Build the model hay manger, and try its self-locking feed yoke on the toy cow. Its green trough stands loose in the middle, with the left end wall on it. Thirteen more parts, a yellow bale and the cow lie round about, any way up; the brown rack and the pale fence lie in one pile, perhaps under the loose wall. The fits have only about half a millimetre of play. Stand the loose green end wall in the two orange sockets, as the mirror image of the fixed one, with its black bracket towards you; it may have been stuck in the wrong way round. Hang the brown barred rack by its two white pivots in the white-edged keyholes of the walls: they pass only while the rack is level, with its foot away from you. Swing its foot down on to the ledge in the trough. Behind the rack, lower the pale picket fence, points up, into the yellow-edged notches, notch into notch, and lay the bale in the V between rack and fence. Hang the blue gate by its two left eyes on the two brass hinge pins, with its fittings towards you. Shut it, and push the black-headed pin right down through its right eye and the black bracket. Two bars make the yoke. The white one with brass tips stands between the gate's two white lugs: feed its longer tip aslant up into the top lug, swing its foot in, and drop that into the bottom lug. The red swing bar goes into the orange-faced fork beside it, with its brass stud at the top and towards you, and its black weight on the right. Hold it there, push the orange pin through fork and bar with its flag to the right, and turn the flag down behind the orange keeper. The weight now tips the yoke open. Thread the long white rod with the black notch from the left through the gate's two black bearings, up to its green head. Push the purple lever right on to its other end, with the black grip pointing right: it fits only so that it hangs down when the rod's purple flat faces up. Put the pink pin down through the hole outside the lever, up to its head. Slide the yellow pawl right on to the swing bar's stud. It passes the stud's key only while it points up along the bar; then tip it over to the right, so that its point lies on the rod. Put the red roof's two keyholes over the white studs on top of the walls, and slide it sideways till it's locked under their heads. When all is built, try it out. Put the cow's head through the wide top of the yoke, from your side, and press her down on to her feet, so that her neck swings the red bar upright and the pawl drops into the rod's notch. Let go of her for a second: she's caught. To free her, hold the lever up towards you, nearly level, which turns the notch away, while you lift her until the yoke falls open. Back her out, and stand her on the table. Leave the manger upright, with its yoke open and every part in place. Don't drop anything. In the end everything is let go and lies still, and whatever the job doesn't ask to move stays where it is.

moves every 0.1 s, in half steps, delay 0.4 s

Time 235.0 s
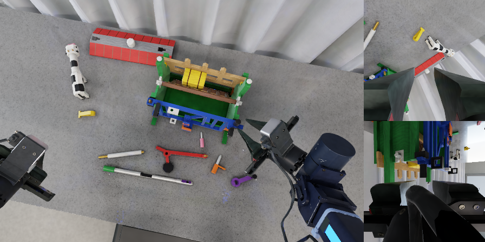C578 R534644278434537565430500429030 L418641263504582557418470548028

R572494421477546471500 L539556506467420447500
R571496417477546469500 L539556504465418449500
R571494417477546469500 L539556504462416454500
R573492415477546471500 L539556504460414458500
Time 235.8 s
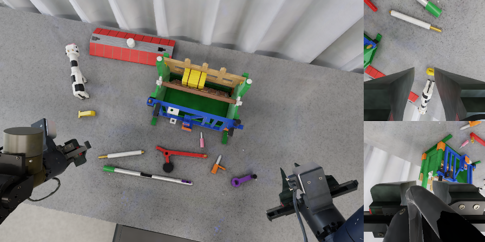C578 R558636250491567573406520471030 L434664264520593531419533451028

R529494457490520488500 L531564493455416483500
R515498481495510495500 L527560491457420487500
R505498495 L520552488462434492500
R504496497 L516546485467444495500
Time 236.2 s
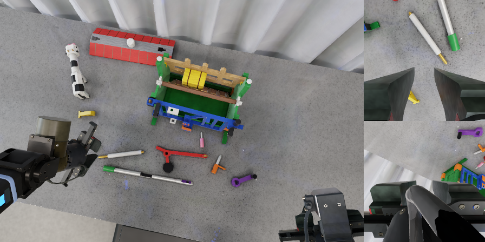C578 R568633236518574564406532489030 L442675264525595516464525410028

R504496497 L506528487480466499500
R504496499 L498514488490484502500
R504496499 L494508491494496503500
L494508489
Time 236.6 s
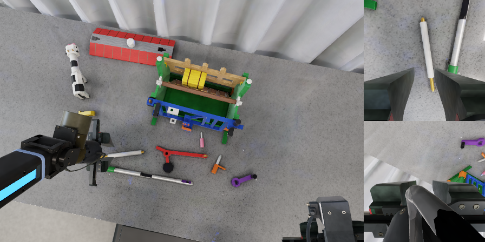C578 R569633234521576562406534491030 L448684265528596507506505400028

L492508489
L492506487
L494506489
L495504493
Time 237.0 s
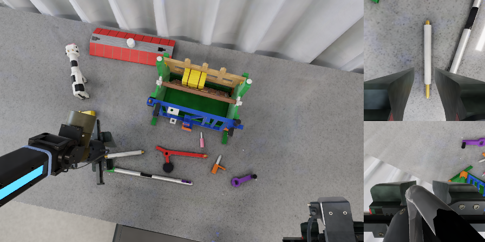C578 R569633234522575562406534492030 L448685265528596506513502401028

L495504497
L497502496
hold
hold
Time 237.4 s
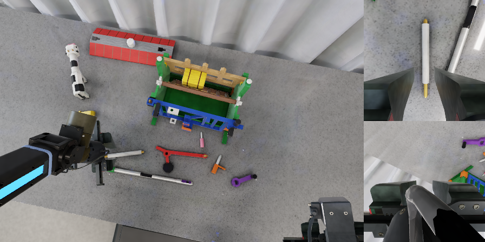C578 R570633234522575562406534492030 L448686264527596504513501401028

hold
hold
L500510500
L500518502
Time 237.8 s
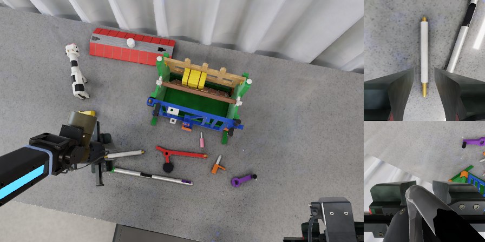C578 R570633234523575562406534492030 L448686263527596504513500401028

L503526504
L505526503
L505524505
L507524505
L505518503
L505510505
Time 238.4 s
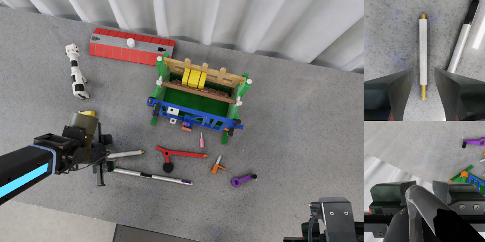C578 R570633234523575562406534492030 L448690263527596503513500401028

L503504506
L503502504
L503500504
L503500504
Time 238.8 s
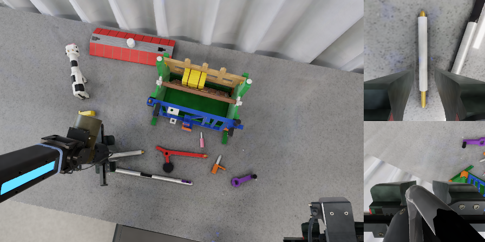C578 R570633234523575562406534492030 L448694263527596503512500401028

L503502504
hold
hold
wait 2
L500500500502500500472
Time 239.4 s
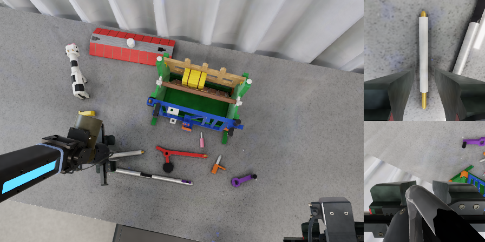C578 R570633234523575562406534492030 L448694263527596503512500401028

L500500500502500500472
L500500498500500500486
L500500498500498500490
L500500498500500500490
L500500498500500500490
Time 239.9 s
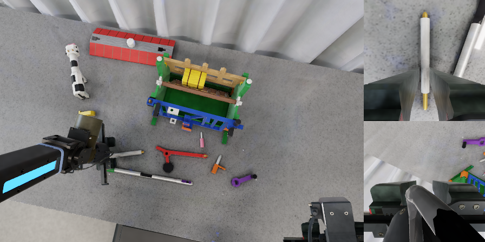C578 R570633234523575562406534492030 L448694263527596504513501401011

L500484498
L500470500
L507456503504508499490
L511450504510514500490
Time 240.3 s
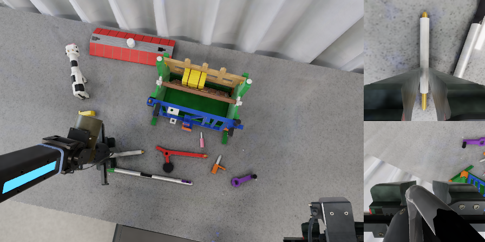C578 R570633234523575562406534492030 L448694263527596504513501401011

L522462509523532502490
L526476512533546503490
L533488515539556506490
L536488522546560506490
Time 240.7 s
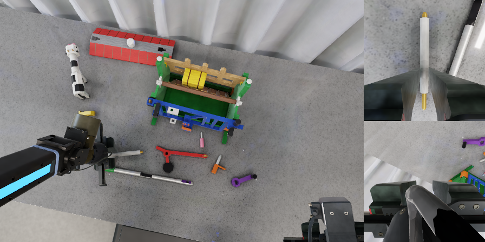C578 R570633234523575562406534492030 L449688264526596506509504401011

L541486526550560508490
L541484526550560510490
L540478524551560512490
L542474521553558511490
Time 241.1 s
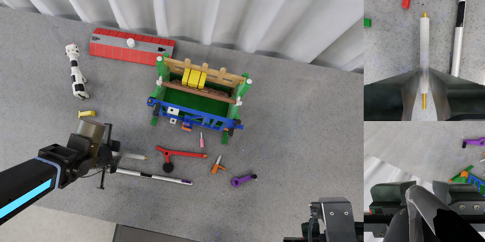C578 R570633234523575562406534492030 L454686264526595517478523405011

L542468519555558511490
L544464519555556513490
L546458519557554515490
L545456517557554515490
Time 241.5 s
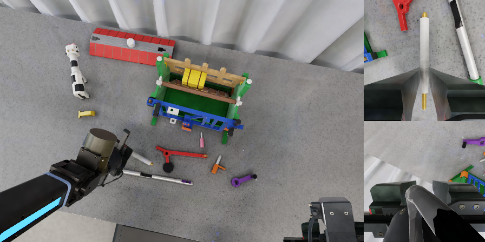C578 R570633234523575562406534492030 L460684265529590533444543429011

L546454519560552516490
L546450521560550516490
L551450524562548518490
L551452526564546518490
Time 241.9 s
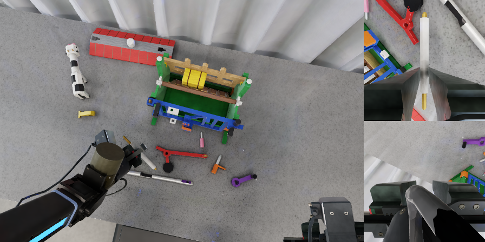C578 R570633234523575562406534492030 L467680266535581547421553468011

L553460536564544520490
L552464546564542520490
L554474558564538520490
L554482566562534520490
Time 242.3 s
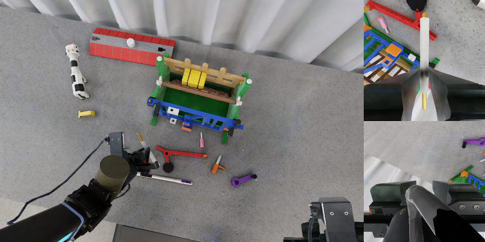C578 R570633234523575562406534492030 L475674268543567560412546512011

L547488563556526517490
L540490556549522514490
L530490556534514507490
L524490559521508503490
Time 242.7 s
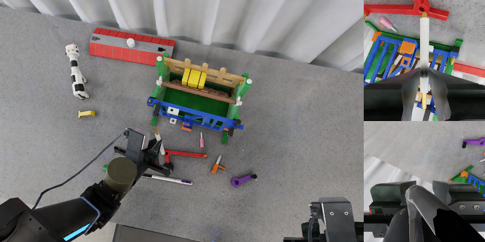C578 R570633234523575562406534492030 L483674276550552569414523545011

L515486538512504498490
L509490515508504497490
L507490505506504497490
L507486505506504497490
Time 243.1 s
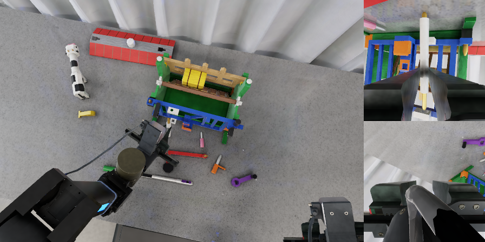C578 R570633234523575562406534492030 L488675287552542574417506555011

L507488505506504497490
L507488505506504497490
L505488505506502497490
L503490504
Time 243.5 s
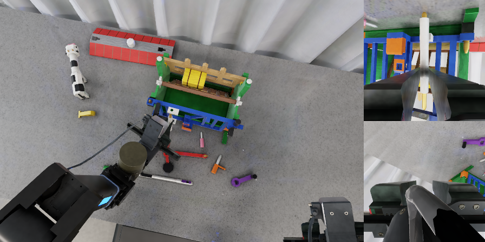C578 R570633234523575562406534492030 L489675288552542574417505555012

L502494502
hold
hold
hold
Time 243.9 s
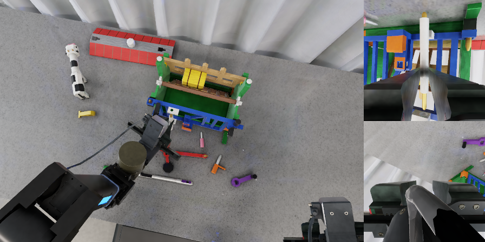C578 R570633234523575562406534492030 L489674288553540575418505556012

L502498502
L503498504
L503492504
L502490502
L502484502500502500490
L501478504
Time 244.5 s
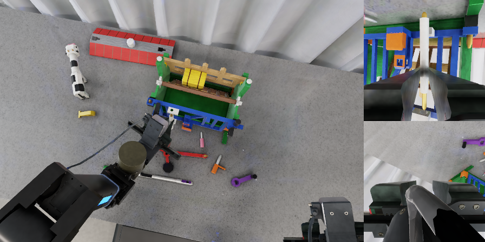C578 R570633234523575562406534492030 L490673289554539575418505556012

L500478502502500500490
L498480502
L499476504504500499490
L501472504
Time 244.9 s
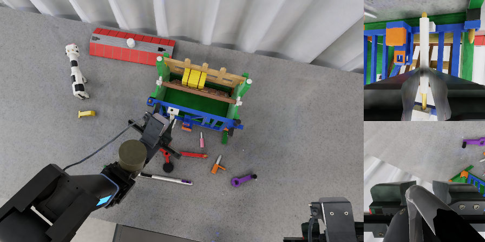C578 R570633234523575562406534492030 L490671290554539574418505557012

L501476506506500499490
L501480506506498497490
L501490504
L501490504
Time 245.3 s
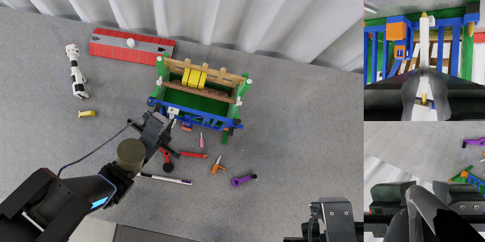C578 R570633234523575562406534492030 L490669289554540574418504558012

L502490502
L502492502
L502492502
L502494502
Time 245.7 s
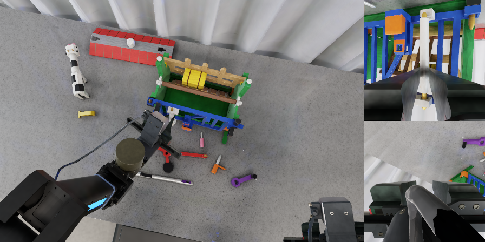C578 R570633234523575562406534492030 L490668290554538575418504558012

L500494502
L500496502
hold
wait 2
L501496504508500499490
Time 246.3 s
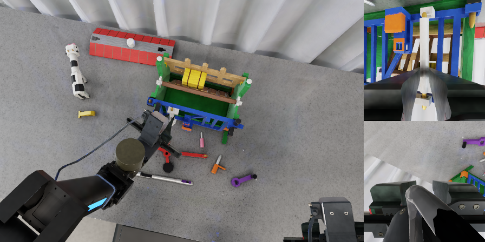C578 R570633234523575562406534492030 L490667290554537575418504557012

L503494508516500497490
L503502506516500497490
L501510504510500498490
L500516502
L500520500
L498520500
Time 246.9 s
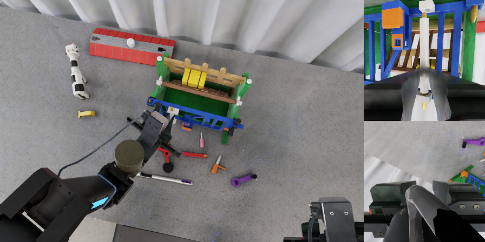C578 R570633234523575562406534492030 L491666291555531578418502557012

L498520498497500505490
L498520498497500507490
L498518498497500507490
L498518498497500505490
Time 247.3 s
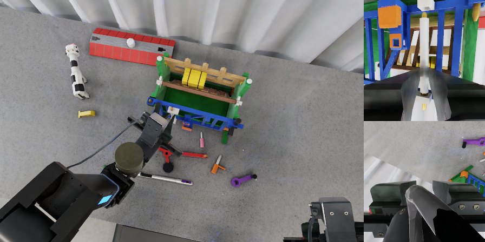C578 R570633234523575562406534492030 L491666291556527579418502557012

L497520496495500505490
L497516496497500505490
L499510496
L500506498
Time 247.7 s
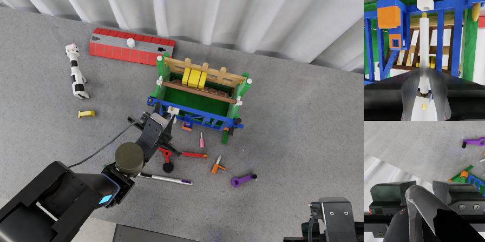C578 R570633234523575562406534492030 L491666292555527579418501557012

L500504498
hold
hold
L498502498498500500514
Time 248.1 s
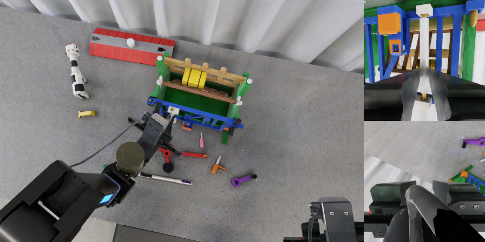C578 R570633234523575562406534492030 L491668291555528579418500557012

L500502498498502500512
L500502498498500500509
hold
hold
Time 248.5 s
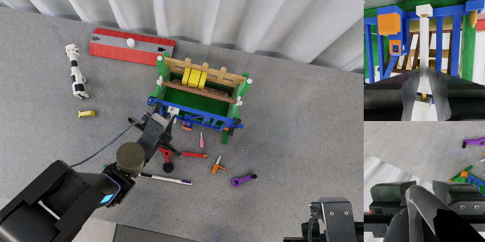C578 R570633234523575562406534492030 L491668291555528579418500557013

hold
hold
hold
hold
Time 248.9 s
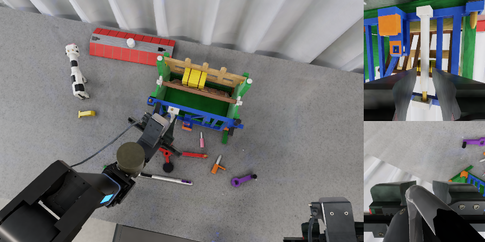C578 R570633234523575562406534492030 L491668291555529578418500557022

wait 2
R478514512498492502495 L487494482
R455528524499484504495 L476488464
R428544532497474507500 L469480448
R415548535497470509500 L467476439
R404552530496468511500 L456468457498494500500
R403552525496468511500 L448458480494488503500
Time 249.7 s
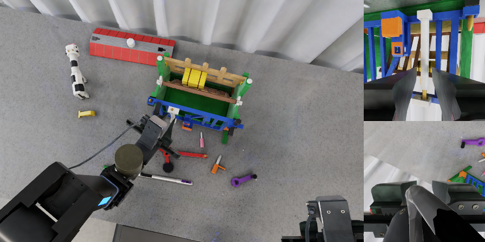C578 R566635235519576562407534487026 L488668287555531578418501557022

R400550519495468509500 L425450500487480506500
R397548517495468509500 L407456503480474512500
R398544521493466509500 L395462502476470514500
R397542526491466510500 L389470492472470515500
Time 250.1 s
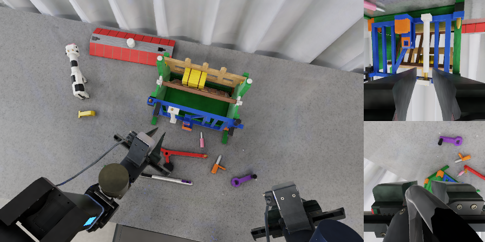C578 R549646241502580561410528466026 L481661279553532579417501555022

R396538534491464508500 L384476487470470513500
R399536537491464508500 L384480483470472513500
R402538543491464508500 L385480479471472511500
R404540547491464508500 L388476476471474511500
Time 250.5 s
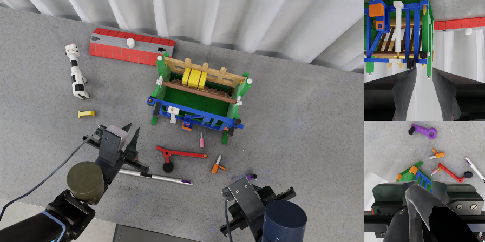C578 R527656245483583553421520442026 L459650279534546582407501537022

R409546550493466505500 L392466472473474507500
R413552551493468505500 L395462467473476507500
R416560545491470506500 L405464455474478504500
R418566540491470508500 L412462446476480502500
